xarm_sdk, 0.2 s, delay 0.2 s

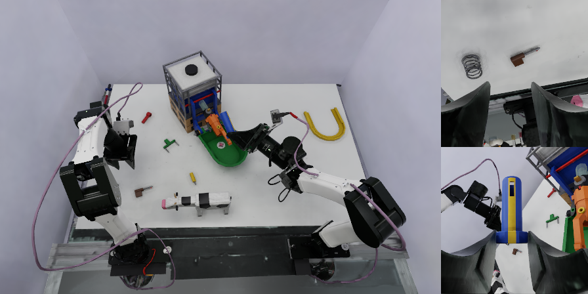R 317 -14 259, 66 74 12, 55 -36 -75, 38. L 280 368 124, 7 -16 -98, -8 -99 15, 53. Camera -169 60 981, 52 -3 -86, -3 -100 2
right.set_servo_cartesian([317.3, -13.5, 258.9, -80.7, -40.3, -47.4])
right.set_gripper_position(346)
left.set_servo_cartesian([280.4, 368.5, 123.6, 171.3, -4.9, -3.8])
left.set_gripper_position(482)

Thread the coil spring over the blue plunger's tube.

right.set_gripper_position(0)
left.set_servo_cartesian([263.5, 421.2, 91.2, 182.1, 1.3, -5.4])
left.set_gripper_position(487)
